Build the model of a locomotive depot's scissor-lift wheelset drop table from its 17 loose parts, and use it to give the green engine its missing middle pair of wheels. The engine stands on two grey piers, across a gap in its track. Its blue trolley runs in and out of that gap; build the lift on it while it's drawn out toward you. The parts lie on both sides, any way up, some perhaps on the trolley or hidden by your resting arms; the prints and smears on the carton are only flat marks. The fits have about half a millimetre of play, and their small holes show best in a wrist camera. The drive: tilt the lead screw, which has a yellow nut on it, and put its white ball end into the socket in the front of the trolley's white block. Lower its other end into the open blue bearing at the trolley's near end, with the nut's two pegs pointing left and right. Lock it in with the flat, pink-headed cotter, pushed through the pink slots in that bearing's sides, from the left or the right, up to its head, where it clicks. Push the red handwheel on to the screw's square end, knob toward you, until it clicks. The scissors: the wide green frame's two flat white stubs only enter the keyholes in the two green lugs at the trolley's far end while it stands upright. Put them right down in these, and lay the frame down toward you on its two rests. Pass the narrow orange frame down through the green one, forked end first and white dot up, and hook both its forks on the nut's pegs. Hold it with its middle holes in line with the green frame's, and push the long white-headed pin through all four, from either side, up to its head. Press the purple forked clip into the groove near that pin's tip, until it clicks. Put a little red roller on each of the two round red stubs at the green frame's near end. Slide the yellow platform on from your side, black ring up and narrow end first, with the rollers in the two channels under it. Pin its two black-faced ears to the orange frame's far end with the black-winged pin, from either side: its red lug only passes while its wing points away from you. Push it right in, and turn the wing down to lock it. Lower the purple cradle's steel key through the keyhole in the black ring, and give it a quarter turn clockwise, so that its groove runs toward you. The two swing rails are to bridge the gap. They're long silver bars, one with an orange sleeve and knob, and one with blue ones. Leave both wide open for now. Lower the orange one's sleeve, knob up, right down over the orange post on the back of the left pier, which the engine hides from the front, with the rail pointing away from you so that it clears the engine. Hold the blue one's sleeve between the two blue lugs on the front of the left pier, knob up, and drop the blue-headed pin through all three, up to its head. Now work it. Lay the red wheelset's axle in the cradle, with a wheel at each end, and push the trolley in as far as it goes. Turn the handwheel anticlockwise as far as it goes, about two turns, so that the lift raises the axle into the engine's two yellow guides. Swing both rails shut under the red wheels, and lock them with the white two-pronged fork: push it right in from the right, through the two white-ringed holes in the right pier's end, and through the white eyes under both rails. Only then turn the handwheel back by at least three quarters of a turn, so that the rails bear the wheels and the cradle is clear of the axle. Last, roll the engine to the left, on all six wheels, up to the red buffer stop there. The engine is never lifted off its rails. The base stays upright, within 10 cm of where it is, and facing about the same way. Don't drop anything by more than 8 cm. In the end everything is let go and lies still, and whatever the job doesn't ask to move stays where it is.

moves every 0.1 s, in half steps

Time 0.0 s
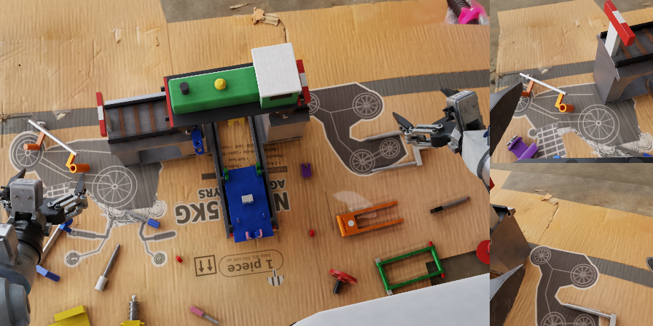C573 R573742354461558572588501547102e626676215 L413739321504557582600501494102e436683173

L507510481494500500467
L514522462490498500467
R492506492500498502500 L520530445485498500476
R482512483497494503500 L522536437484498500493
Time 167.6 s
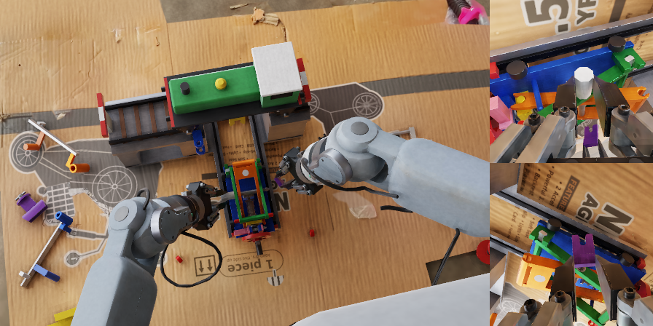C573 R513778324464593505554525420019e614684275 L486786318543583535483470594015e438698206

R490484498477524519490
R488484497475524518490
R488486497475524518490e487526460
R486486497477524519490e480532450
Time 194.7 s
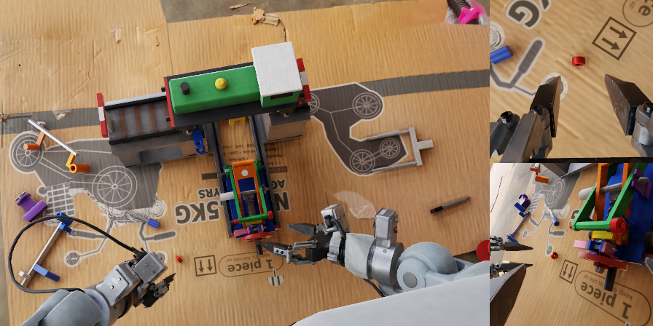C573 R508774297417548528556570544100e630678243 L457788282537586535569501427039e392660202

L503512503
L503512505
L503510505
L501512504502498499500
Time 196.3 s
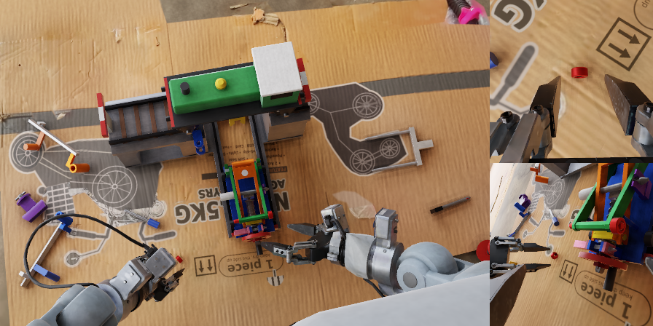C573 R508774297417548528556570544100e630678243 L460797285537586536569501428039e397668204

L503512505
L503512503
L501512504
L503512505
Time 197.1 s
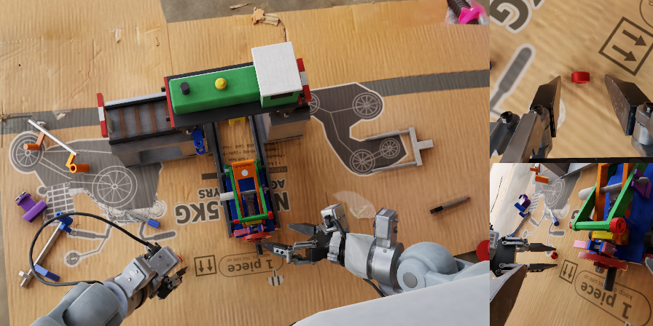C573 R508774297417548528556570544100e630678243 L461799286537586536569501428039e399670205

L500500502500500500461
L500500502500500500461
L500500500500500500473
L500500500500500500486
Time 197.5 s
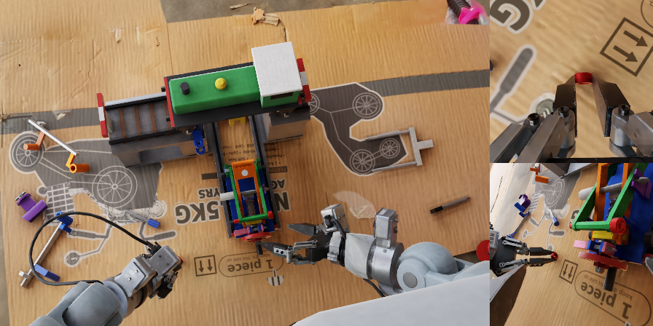C573 R508774297417548528556570544100e630678243 L461799287537585537569501428015e398670205

L500500500500500500486
L500500500500500500486
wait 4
L499482498
L497462497500502500490
L514450510502514500490
L533446525502526500490
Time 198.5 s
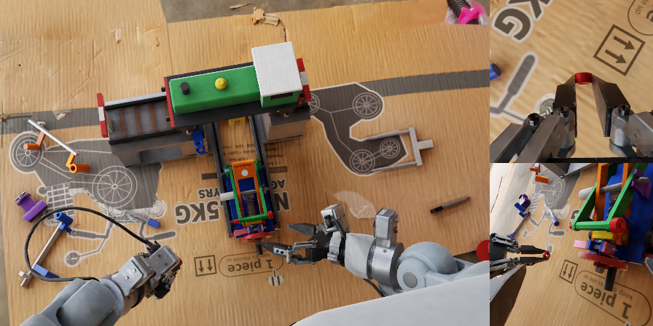C573 R508774297417548528556570544100e630678243 L463793287539586534564501423015e396667206

L548452539504532501490
L547460543506532501490
L552466540504534501490
L552468540503534503490
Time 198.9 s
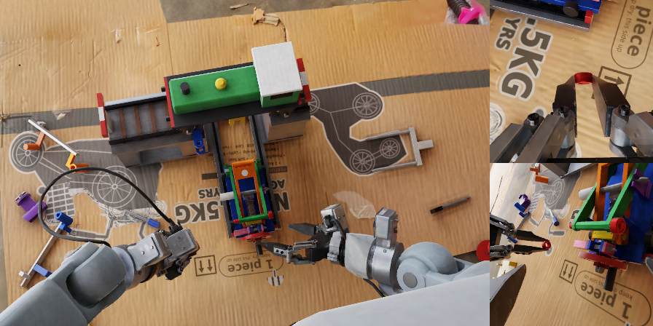C573 R508774297417548528556570544100e630678243 L473786293545586525543504410015e395668214

L547468541505532503490
L543470535504528501490
L531478526502520500490
L525488523502516500490
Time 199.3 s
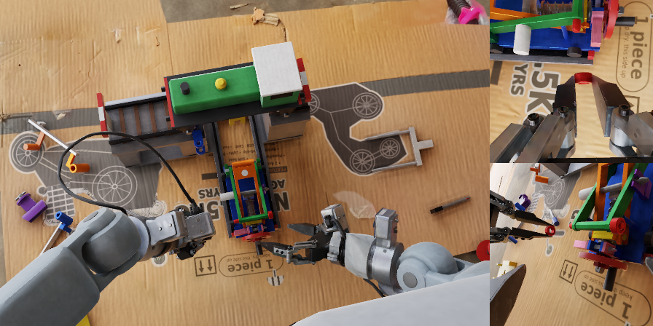C573 R508774297417548528556570544100e630678243 L480781300548586518526506404015e397670223

L523496516502514500490
L521496514502510500490
L516496510502508500490e502500525
L511498507500506500490e500498523
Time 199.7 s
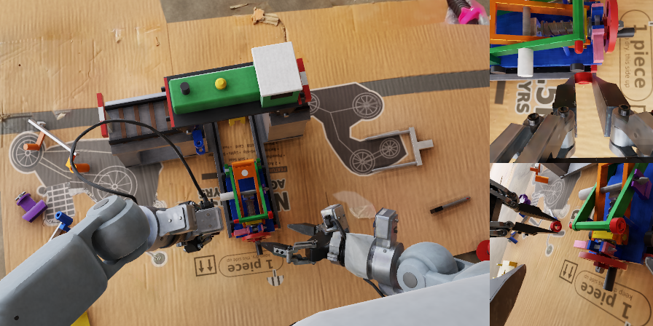C573 R508774297417548528556570544100e630678243 L484780302549586516519507402015e398671228

L509504506
L509508504
L510512502
L508512502
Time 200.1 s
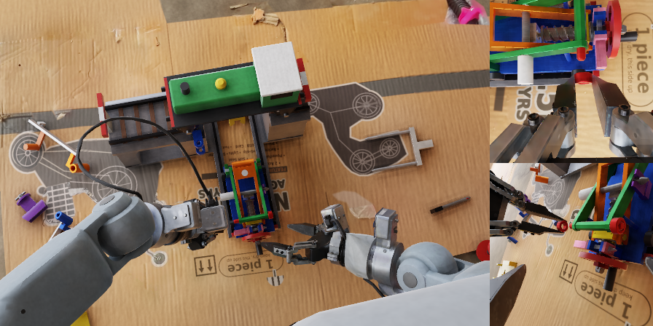C573 R508774297417548528556570544100e630678243 L486781302549586515518507402015e399672230

L506506501500502500490
hold
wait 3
L504500501
L507500504500500498490
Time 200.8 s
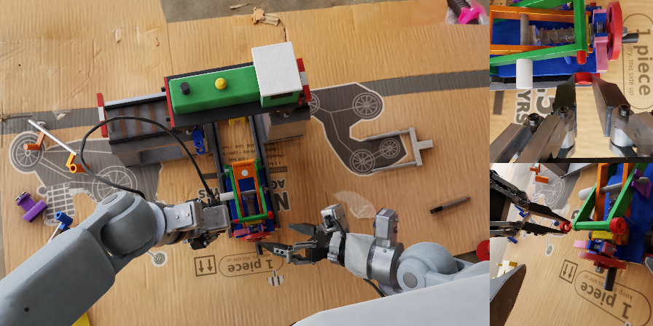C573 R508774297417548528556570544100e630678243 L487782303550586515517507402015e400673230

L509498504499500496490
L507498504
L507498504
L509498504
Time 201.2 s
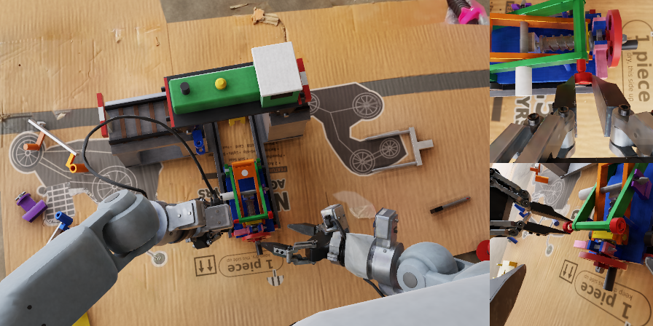C573 R508774297417548528556570544100e630678243 L489782303551585514517506402015e401674231

L509498504
L509498504
L512498503
L514500503
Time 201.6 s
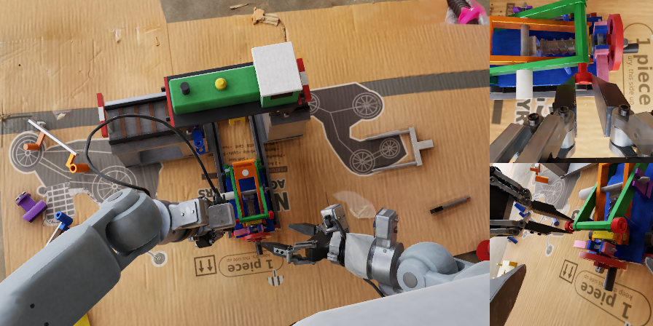C573 R508774297417548528556570544100e630678243 L490782303550585514518506402015e401674231

L500500500
hold
hold
hold
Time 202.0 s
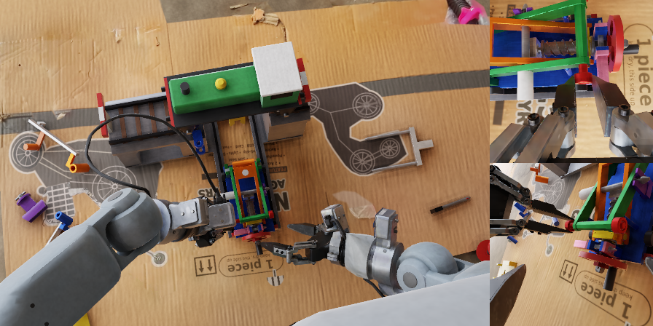C573 R508774297417548528556570544100e630678243 L490782303551585514517506402015e401674232

hold
L502500499
L507500498
L506502500
L506502501
L506500501
L505500503
L506498501
L508498500
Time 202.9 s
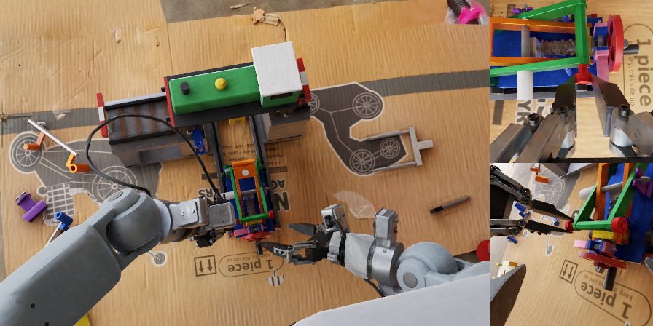C573 R508774297417548528556570544100e630678243 L490782303551585514518506402015e401674232

L508498500
L509500498
L508502500
L508502502
L508500502
L508500500
L508500500
L508500502
L508500502
L508500500
L508500500
L508500502
L508500502
L508500500
L508498500
L508496502
L510496502
L500500500
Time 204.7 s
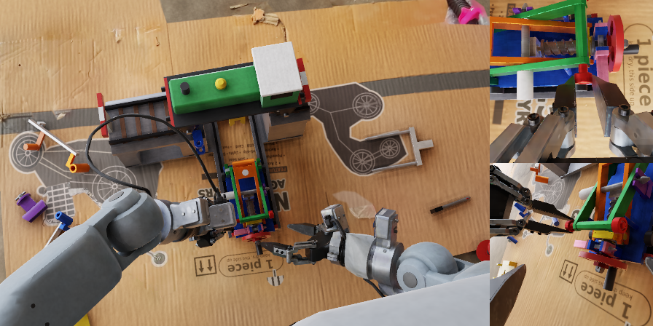C573 R508774297417548528556570544100e630678243 L490782303550585514518506402015e401674232

hold
hold
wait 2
L502500500
L506500501
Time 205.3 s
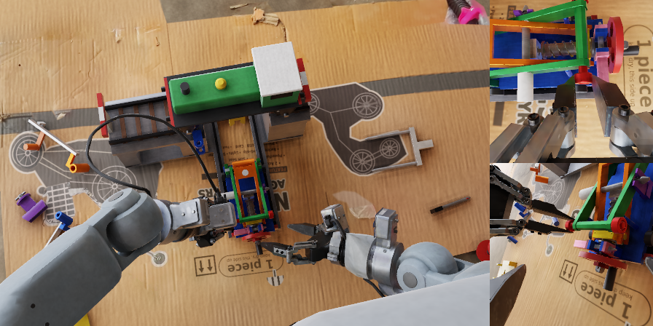C573 R508774297417548528556570544100e630678243 L491782304551585514518506402015e401674232

L506500501
L508500502
L506500501
L506500501
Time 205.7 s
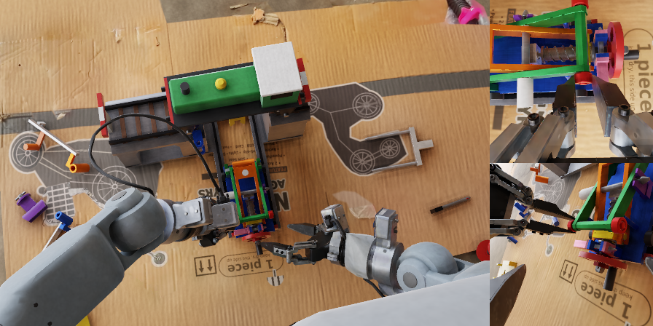C573 R508774297417548528556570544100e630678243 L492782304551585514518506402015e402675232

hold
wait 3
L502500500500500502514
L502498500500500502510
L502498500500500500508
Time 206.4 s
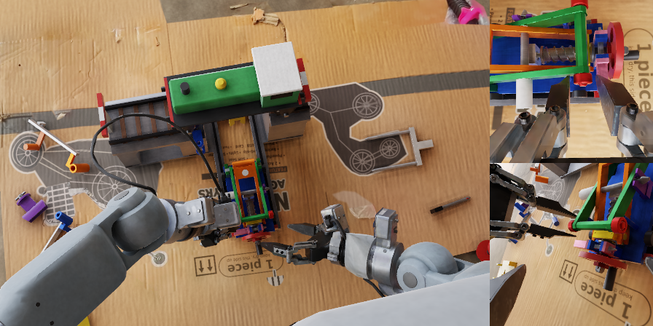C573 R508774297417548528556570544100e630678243 L492782304550585514518506402024e402675232

hold
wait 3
L492488498
L486476497
L474460496
